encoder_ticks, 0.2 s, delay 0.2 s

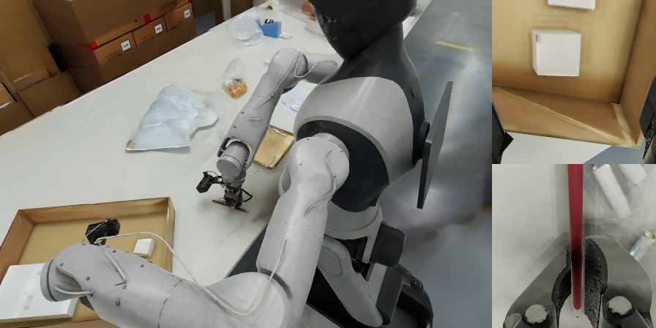R joints 13 -117 -41 -71 90 48 14, 272 170 14, 3 6 -100, 25 -97 -5, 7. L joints -17 14 17 -88 13 -55 -52, 311 566 167, 29 -24 -93, -64 -77 0, 79. Camera -95 609 874, 38 -55 -74, -82 -57 0
2200,712,1582,1239,3077,2597,2208,7,1849,2207,2246,1042,2201,1425,1461,79

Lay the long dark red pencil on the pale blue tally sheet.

2234,724,1608,1213,3087,2612,2211,0,1849,2207,2246,1042,2201,1425,1461,80
